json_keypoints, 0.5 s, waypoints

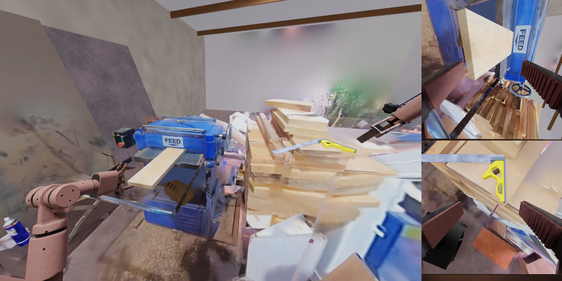R 512 -540 1176, 51 16 -85, 37 -93 5, 81. L 628 386 932, 87 -21 -45, 44 -10 89, 81. Base. Camera 48 -1 1366, 92 1 -39, 0 -100 -1
{"right": {"points": [451.6, -559.3, 1277.3, 493.4, -492.8, 1173.4, 531.4, -586.7, 1178.1]}, "left": {"points": [523.5, 411.1, 986.0, 649.8, 380.8, 977.0, 605.4, 391.2, 886.8]}, "base": [0.0, 0.0, 0.000]}

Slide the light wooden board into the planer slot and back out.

{"right": {"points": [451.6, -559.2, 1277.0, 493.6, -492.7, 1173.2, 531.6, -586.6, 1178.0]}, "left": {"points": [523.5, 411.1, 986.0, 649.8, 380.9, 976.9, 605.3, 391.2, 886.7]}, "base": [23.5, 5.1, -0.007]}
